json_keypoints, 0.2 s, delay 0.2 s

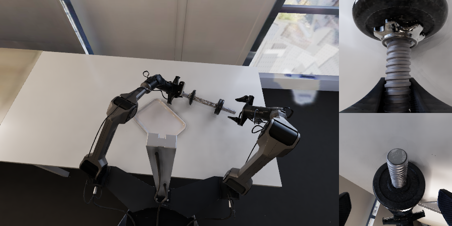R 386 -338 93, 47 58 -67, -88 34 -33, 99. L 492 -49 38, 22 -63 -75, -86 23 -45, 24. Camera -147 -18 948, 48 3 -87, 9 -100 2
{"right": {"points": [329.1, -407.4, 172.6, 438.4, -358.8, 112.2, 333.2, -317.7, 73.1]}, "left": {"points": [465.5, 26.5, 127.3, 473.5, -43.7, 27.9, 511.1, -53.6, 47.6]}}

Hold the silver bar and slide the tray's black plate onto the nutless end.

{"right": {"points": [322.7, -423.0, 161.2, 430.1, -373.4, 98.0, 323.2, -334.1, 60.8]}, "left": {"points": [466.3, 27.9, 124.4, 482.6, -44.3, 29.5, 499.9, -49.1, 38.2]}}
